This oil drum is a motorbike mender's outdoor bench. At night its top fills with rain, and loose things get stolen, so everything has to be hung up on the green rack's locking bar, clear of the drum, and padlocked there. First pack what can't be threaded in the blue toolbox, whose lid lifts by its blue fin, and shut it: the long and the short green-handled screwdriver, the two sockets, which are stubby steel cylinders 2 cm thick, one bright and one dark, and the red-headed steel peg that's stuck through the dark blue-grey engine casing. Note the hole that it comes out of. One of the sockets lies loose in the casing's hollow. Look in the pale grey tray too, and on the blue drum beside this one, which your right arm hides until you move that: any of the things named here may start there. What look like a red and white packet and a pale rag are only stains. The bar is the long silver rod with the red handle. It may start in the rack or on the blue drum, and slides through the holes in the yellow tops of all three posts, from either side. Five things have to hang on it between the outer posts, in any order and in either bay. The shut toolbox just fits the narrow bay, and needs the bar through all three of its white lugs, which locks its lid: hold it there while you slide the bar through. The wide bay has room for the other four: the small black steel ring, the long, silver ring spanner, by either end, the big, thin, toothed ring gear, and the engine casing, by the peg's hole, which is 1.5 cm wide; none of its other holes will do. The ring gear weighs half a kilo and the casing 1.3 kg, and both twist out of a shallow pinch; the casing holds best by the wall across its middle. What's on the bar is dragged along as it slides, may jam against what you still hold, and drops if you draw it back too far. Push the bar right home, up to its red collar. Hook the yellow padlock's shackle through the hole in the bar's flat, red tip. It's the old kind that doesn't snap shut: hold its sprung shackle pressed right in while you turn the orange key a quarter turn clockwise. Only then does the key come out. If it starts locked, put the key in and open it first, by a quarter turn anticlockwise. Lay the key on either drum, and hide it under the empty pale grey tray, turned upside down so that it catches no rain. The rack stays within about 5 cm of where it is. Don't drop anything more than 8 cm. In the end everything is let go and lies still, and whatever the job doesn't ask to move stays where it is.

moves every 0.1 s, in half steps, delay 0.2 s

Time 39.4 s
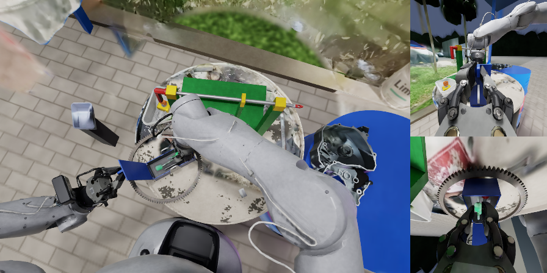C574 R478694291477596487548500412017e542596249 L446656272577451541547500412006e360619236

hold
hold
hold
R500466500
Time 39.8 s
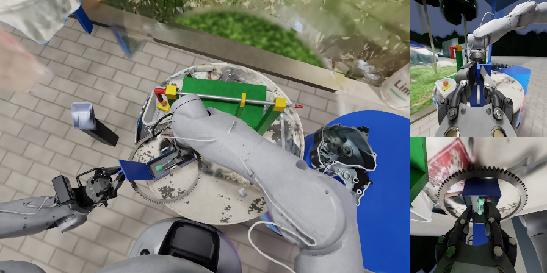C574 R478694291477596487548500412024e542595249 L446656272577451541547500412006e360619236

R500430500
R502410506
R502408506
R529440491507496496500
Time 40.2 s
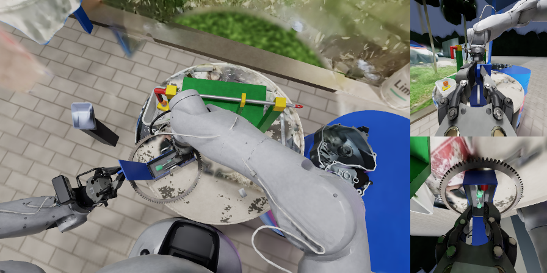C574 R478684291477596486547499412024e542588248 L446656272577451541547500412006e360619236

R561472480513492489500e527424472
R570486465512492492500
R544488479507496496500
R542486480505496496500
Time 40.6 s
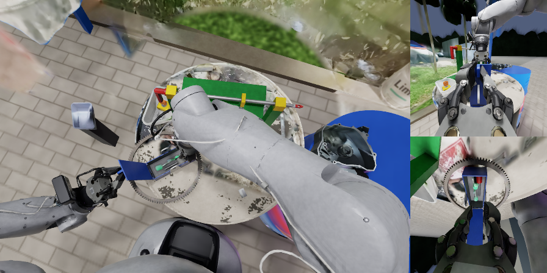C574 R486676287480598492551503414024e545575243 L446656272577451541547500412006e360619236

R557486475509494495500
R567484468511494494500
R542488480507498496500
R544490488503500497500e518470477
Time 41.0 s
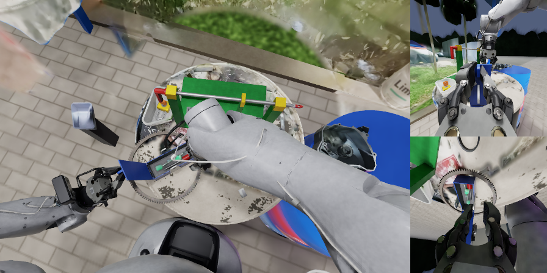C574 R496674281484599497555506417024e552567239 L446656272577451541547500412006e360619236

R560490489505500496500e527468472
R575490486506502494500
R543492490
R546494498502504499500
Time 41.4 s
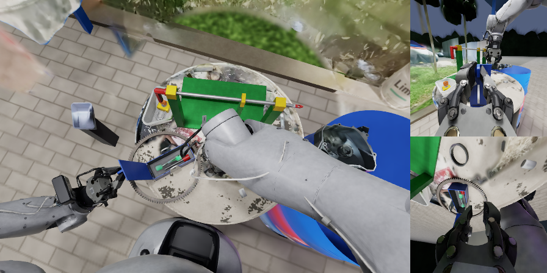C574 R507672278487599500555507417024e559562234 L446656272577451541547500412006e360619236

R562494503502506499500
R577494504499508498500e531484473
R545494502e507484483
R548496505499506498500
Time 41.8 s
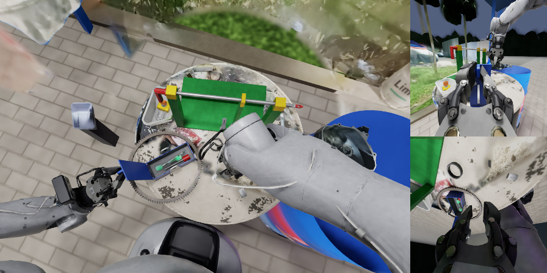C574 R518672278487599500553507415024e565560230 L446656272577451541547500412006e360619236

R561496507498508501500
R575498511497512499500
R545496510498508501500e501490489
R545498509498506501500e497488490
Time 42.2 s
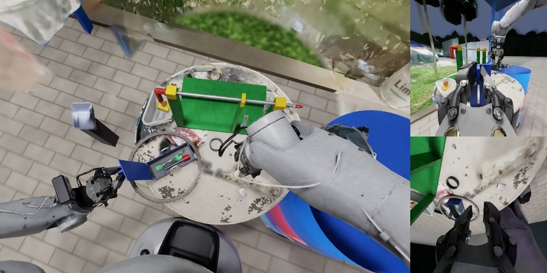C574 R529671280488599500548505413024e569559227 L446656272577451541547500412006e360619236

R563498513499506498500
R575498516499508498500
R545498510500506500500
R544502511e496496499
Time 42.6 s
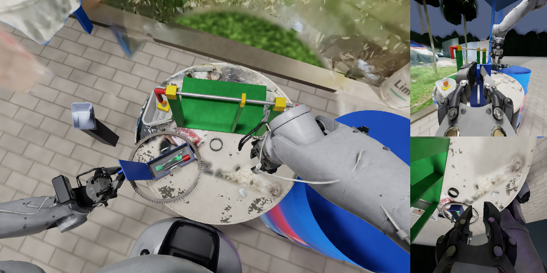C574 R540671282488599499545504411024e571559226 L446656272577451541547500412006e360619236

R559502512498502501500e494496500
R580500518
R546500512
R544504511
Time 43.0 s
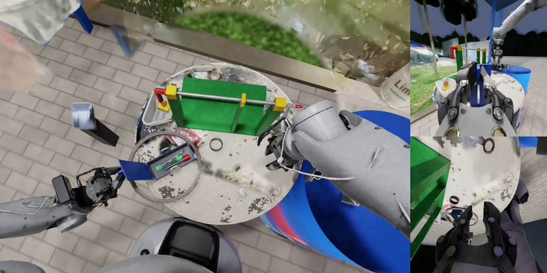C574 R551671284488599498544504410024e573560225 L446656272577451541547500412006e360619236

R557506515497498499500e495506510
R574506520e494508513
R547504514
R544506513502498499500
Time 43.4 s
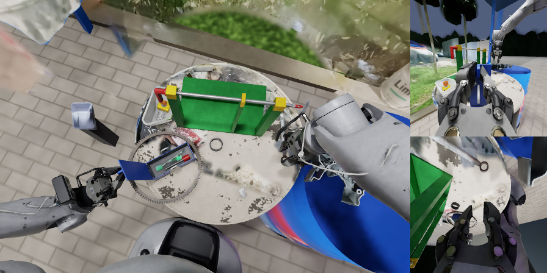C574 R562672287489599497545503411024e574562226 L446656272577451541547500412006e360619236

R556506518502494499500
R574508520500496500500e502520514
R542506514e490510514
R547506514501498497500
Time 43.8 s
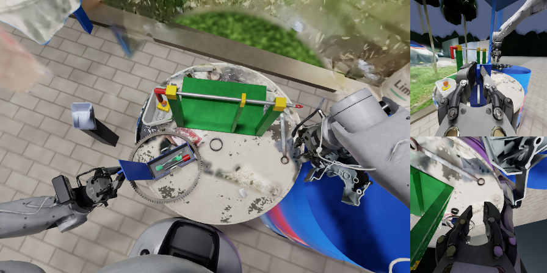C574 R572673290488599498548504412024e575564227 L446656272577451541547500412006e360619236

R557506519502494499500
R574508520499496498500
R546506512
R544508513502498499500
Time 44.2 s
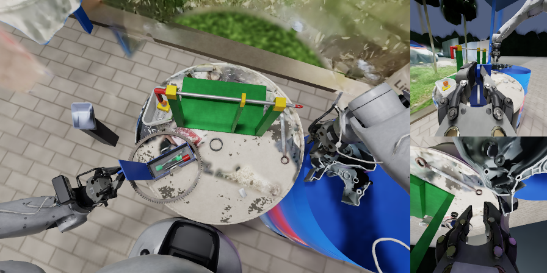C574 R584674293489599497551503414024e576568230 L446656272577451541547500412006e360619236

R554508516502496499500
R562508516499498498500
R547506514
R535514510500498500500
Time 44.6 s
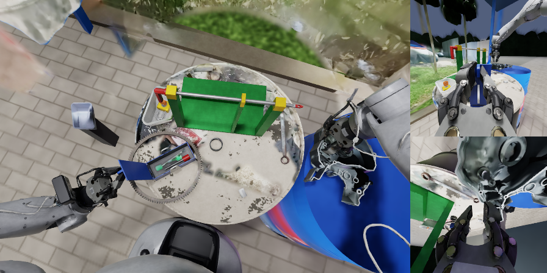C574 R593675296490599497553503415024e577574232 L446656272577451541547500412006e360619236

R528520508
R522520503
R518516503500498500500
R516512503
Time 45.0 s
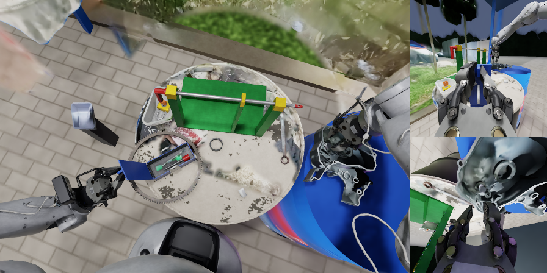C574 R599678298490599497554503416024e578580235 L446656272577451541547500412006e360619236

R514512504
R513510502
R513510502
R513510502
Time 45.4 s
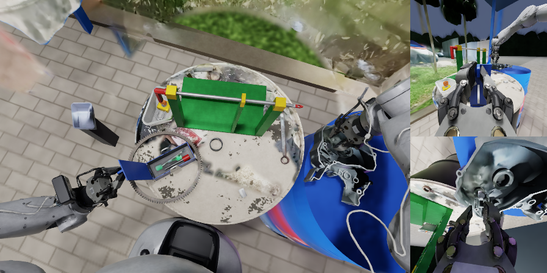C574 R601680299490599497554503416024e579584236 L446656272577451541547500412006e360619236

R508508499
R504504499
hold
hold
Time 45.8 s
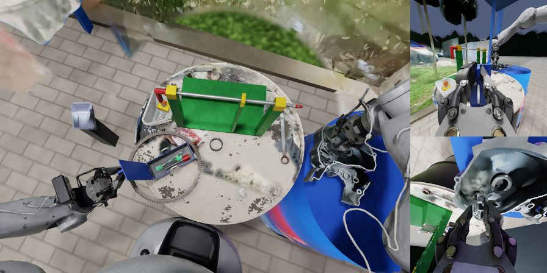C574 R603681299490599497554503416024e579586236 L446656272577451541547500412006e360619236

R499516498502498499508
R497530499502498499508
R492534494498500501506
R495520497
R498514501
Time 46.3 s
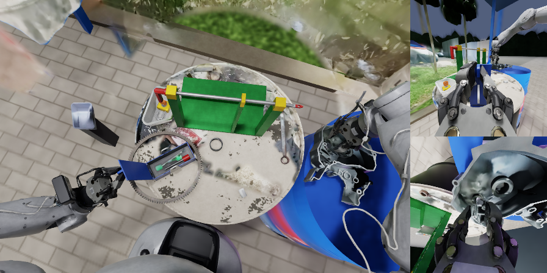C574 R602686299490599497555503417031e579587236 L446656272577451541547500412006e360619236

R497514503
R496518499
R496516501
R496514501
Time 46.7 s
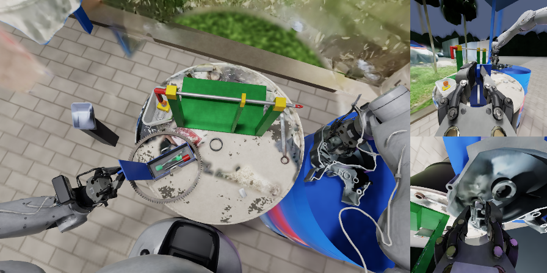C574 R602689298491599497555502416032e579590237 L446656272577451541547500412006e360619236

R496514501
R496512501
R496506501
hold
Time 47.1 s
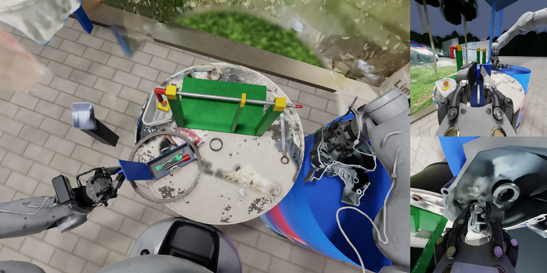C574 R602692298490599497555502416032e579591237 L446656272577451541547500412006e360619236

hold
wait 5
R501500502500500500468
R501500502500500500468
R500500500500500500481
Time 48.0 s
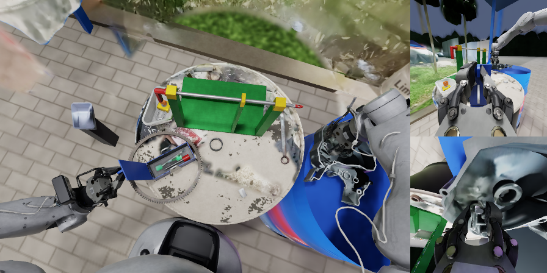C574 R602692299490599497555503416019e579591237 L446656272577451541547500412006e360619236

R499502498500500500483
R499502498500500500483
R499500498500500500483
R502472499
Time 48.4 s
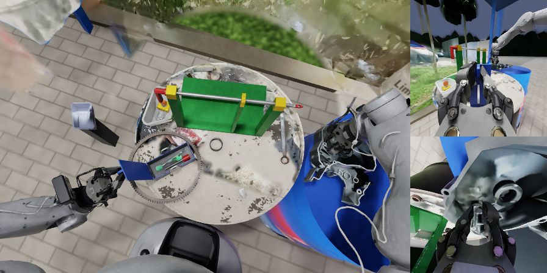C574 R602692299491600497555503417019e579591237 L446656272577451541547500412006e360619236

R504442501
R509422503
R509422503
R507454502
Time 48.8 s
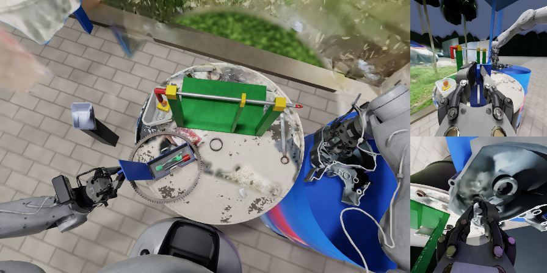C574 R602683299490599497555503417019e579587236 L446656272577451541547500412006e360619236

R504484501e510494491
R501500496e511502494
hold
hold
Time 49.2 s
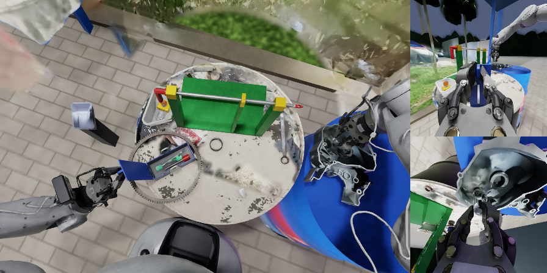C574 R602677299491600497555503417019e580582234 L446656272577451541547500412006e360619236

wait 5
R473492494509502508490
R444482491517502513490
R428474486520500517490
R453480490512500511490
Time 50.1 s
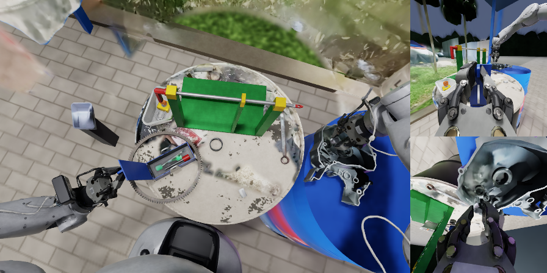C574 R597676298487599503554510416019e582578231 L446656272577451541547500412006e360619236

R452480488512500511490
R441480488516500512490
R425476484518500517490e540476436
R453482490512500511490e534492455
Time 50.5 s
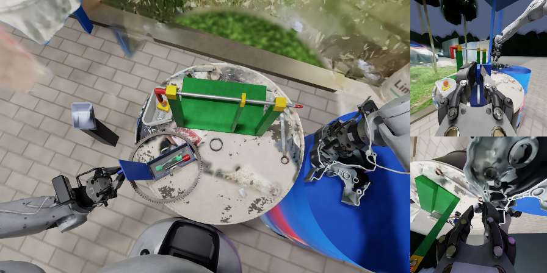C574 R586672296479597514552523418019e586570222 L446656272577451541547500412006e360619236

R453482490512500511490
R439480488516502512490
R425478484519500515490
R452486488512500511490
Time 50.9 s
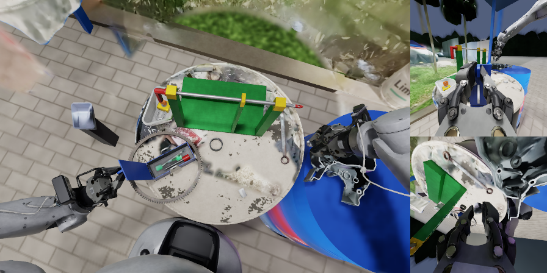C574 R575669294472593524549536421019e592567213 L446656272577451541547500412006e360619236

R454490488507502508490
R439492488510502505490
R424490485511500507490e519508473
R450494489506500506490e517512482
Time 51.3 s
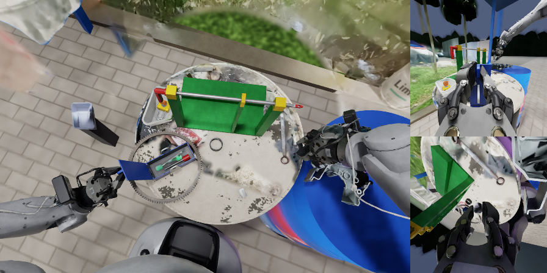C574 R564666292467589533546545423019e595566207 L446656272577451541547500412006e360619236

R450500489501502504490
R439508486500506500490
R422510481497504499490
R449508485
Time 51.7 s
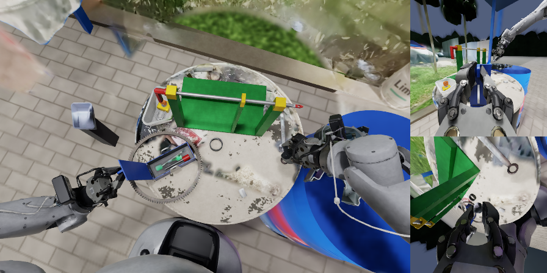C574 R553666290466587536542548423019e596566205 L446656272577451541547500412006e360619236

R451512486497500497490e492502520
R441518488494506494490e485502530
R424522479490504495490
R449516485492500496490
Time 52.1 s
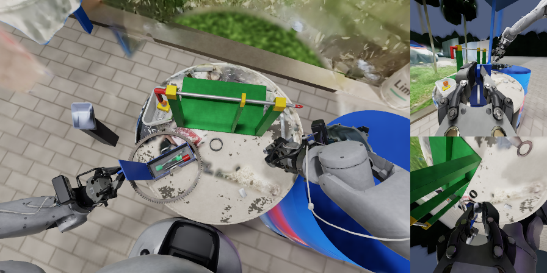C574 R542668287470589535540545420019e593566209 L446656272577451541547500412006e360619236

R451518486494502496490
R441520488493506492490
R424524480489504493490
R450516487494500496490
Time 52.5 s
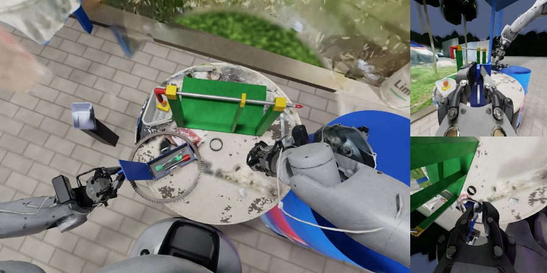C574 R531671285475592532538539416019e587565216 L446656272577451541547500412006e360619236

R452516488494500494490
R439520488491506492490
R424522485489504493490e450514552
R450516489494500496490e471516533
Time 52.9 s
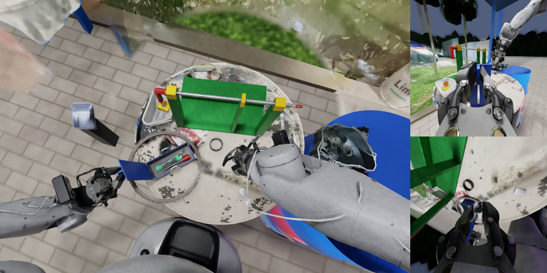C574 R520674282480594527537533413019e579565224 L446656272577451541547500412006e360619236

R449514498494496500490
R439516507489498499490
R425516510489496497490
R449512506493496498490
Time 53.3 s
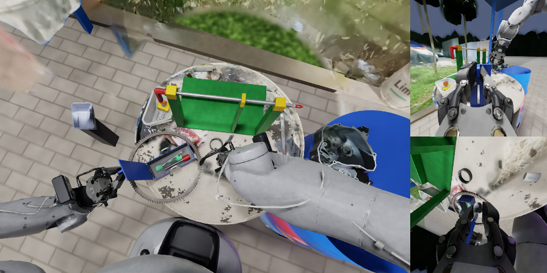C574 R509677281482596521537526411019e571567232 L446656272577451541547500412006e360619236

R452508515492490502490e481534527
R443506527489486506490e479546534
R430506537489486510490
R452506522492492507490
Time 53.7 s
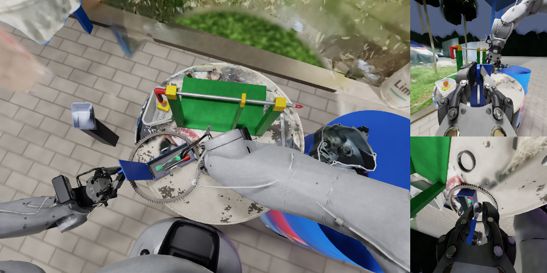C574 R498678285481597514543521412019e564572238 L446656272577451541547500412006e360619236

R456508527494490506490
R446510534488484508490
R441510540488484508490
R462508525494492506490
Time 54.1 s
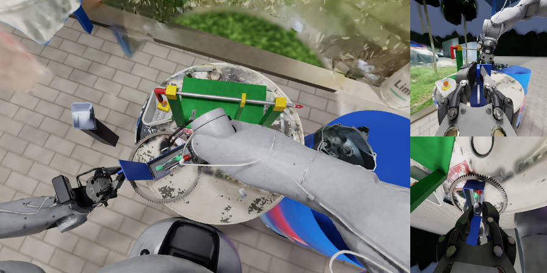C574 R488679291475597504550517415019e558579243 L446656272577451541547500412006e360619236

R478524511
R487536506498496501490e473518509
R486538502496496501490e469516508
R493526504
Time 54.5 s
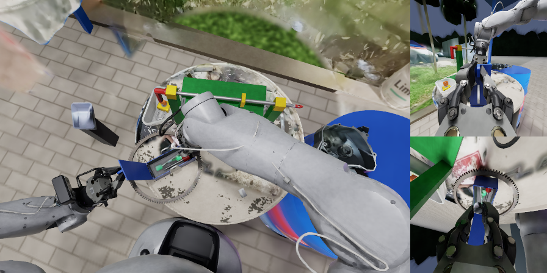C574 R482683294472596500554516417019e552585247 L446656272577451541547500412006e360619236

R496522501
R498520501
R497520499
R497518499e486500502
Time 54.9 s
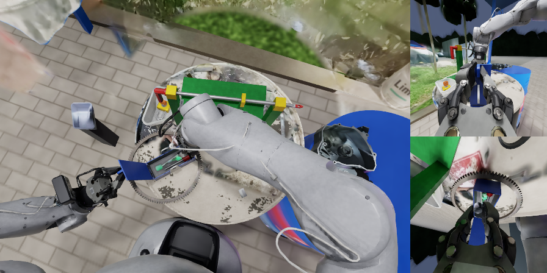C574 R482687295472596499554515417019e549588248 L446656272577451541547500412006e360619236

R497518499e485498501
R501516502
R501514502
R499510498
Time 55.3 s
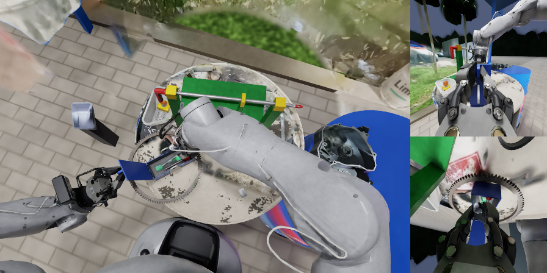C574 R482690295472596499554515417019e547588248 L446656272577451541547500412006e360619236

R497506499
R497504499
hold
hold
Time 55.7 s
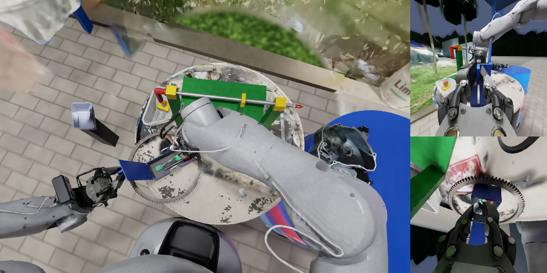C574 R481692295472596499554515417019e547589248 L446656272577451541547500412006e360619236

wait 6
R500500500500500500514
R500500500500500500509
R500500500500500500506
hold
hold
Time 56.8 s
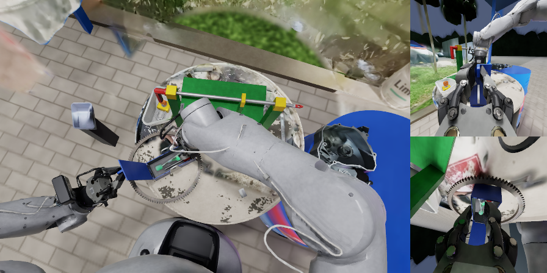C574 R481692295472596499554515417027e547589248 L446656272577451541547500412006e360619236

hold
R500470500
R500440500
R502420506
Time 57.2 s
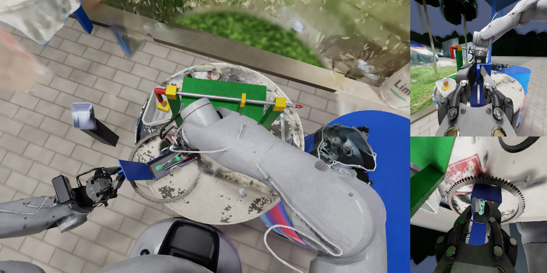C574 R481690294472596498554514417027e547587248 L446656272577451541547500412006e360619236

R502420508
R512462484498514501500
R521502462496530499500
R533524445492536496500
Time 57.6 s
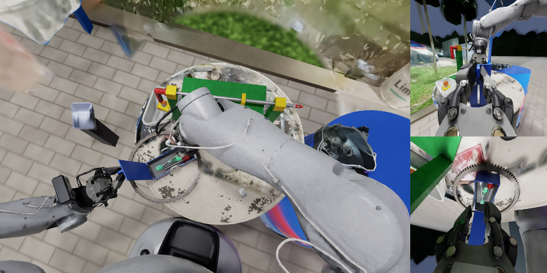C574 R481677294471596500550515415027e549580245 L446656272577451541547500412006e360619236

R534522449492536496500
R537520452491534497500
R540518454491534497500e582538494
R546514460491536497500e624588493
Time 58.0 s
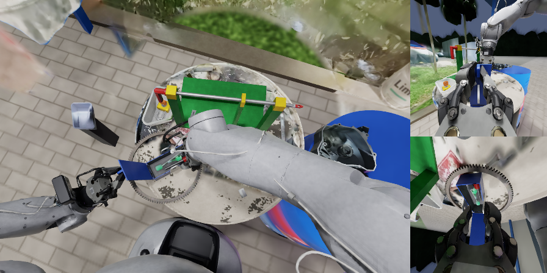C574 R487683283472596501526509404027e557578243 L446656272577451541547500412006e360619236

R538510456487538504500
R548508461487538506500
R554508466487536504500
R562506470488536502500e584582454
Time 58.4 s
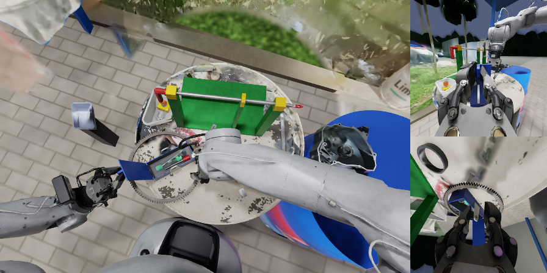C574 R497685276476597502501502400027e575591239 L446656272577451541547500412006e360619236

R560506470488538502500
R562506471488538502500
R565506473487536500500e557558442
R559506475487536500500e549556442
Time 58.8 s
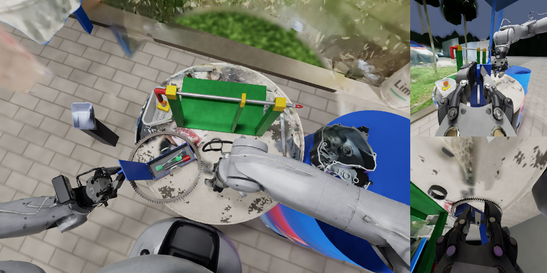C574 R510687270477597501475495403027e590605230 L446656272577451541547500412006e360619236

R553506474488538502500
R548504478489538499500
R544502481489536497500
R537500486489534497500
